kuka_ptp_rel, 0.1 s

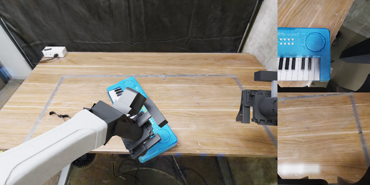R joints -18 82 71 -42 -10 -10, 337 -337 167, 63 -2 -78, -7 -100 -2, 61. L joints -34 90 68 -40 15 25, 271 34 103, 22 -47 -85, -89 -46 2, 59. Camera 29 25 621, 69 2 -72, 1 -100 -1

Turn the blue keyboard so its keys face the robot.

R: PTP_REL {A1 -0.19, A2 -0.17, A3 -0.12, A4 -0.05, A5 -0.01, A6 0.00}
R: GRIP(60.8)
L: PTP_REL {A1 -0.04, A2 -0.01, A3 -0.01, A4 -0.04, A5 -0.05, A6 -0.03}
L: GRIP(58.7)
